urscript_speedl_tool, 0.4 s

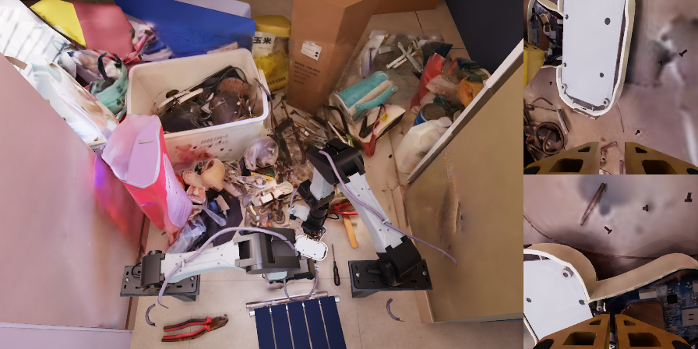R 163 1196 364, -10 97 -23, 51 25 82, 2. L 93 1156 257, 30 83 46, -18 53 -83, 12. Camera 1258, -2 89 46, 100 2 0

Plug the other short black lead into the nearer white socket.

speedl(in_tool([-0.001, -0.001, -0.001, -0.01, 0.00, -0.01]), a=5) # right
rq_move(255) # right
speedl(in_tool([0.000, 0.000, 0.000, 0.00, 0.00, 0.00]), a=5) # left
rq_move(221) # left
